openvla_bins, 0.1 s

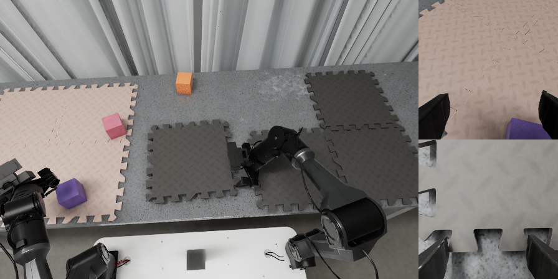R 93 113 829, -42 52 74, -11 -84 53, 72. L -490 122 691, -50 -16 85, 75 -57 33, 87. Camera 795, -2 -52 -85

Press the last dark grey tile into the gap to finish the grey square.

128 128 128 128 128 128 156 128 128 128 128 128 128 225
